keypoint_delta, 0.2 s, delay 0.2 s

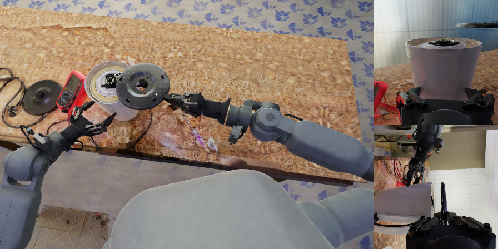R -66 602 327, -96 3 29, -2 -100 2, 13. L -282 721 353, 56 26 78, 81 0 -58, 89. Camera 842, 0 93 37, 100 0 0

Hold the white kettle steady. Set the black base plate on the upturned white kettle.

R451498512499486499500512499 L500500500500500500500500500
